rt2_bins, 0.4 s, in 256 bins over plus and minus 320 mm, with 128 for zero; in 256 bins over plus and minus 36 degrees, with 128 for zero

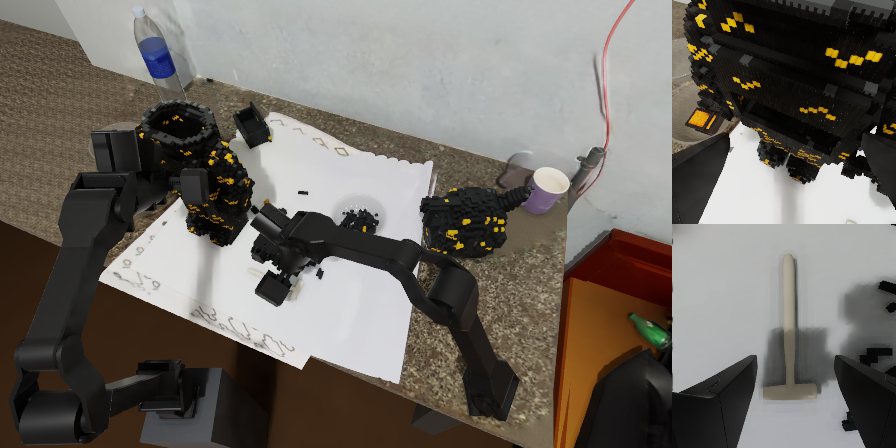R 261 112 75, 15 33 -93, 90 -44 -1, 50. L 355 316 290, 77 1 -64, 1 -100 -1, 86. Camera -133 -1 861, 56 -1 -83, -1 -100 1

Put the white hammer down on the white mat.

0 128 130 121 128 126 130 193 128 128 128 128 128 128 0
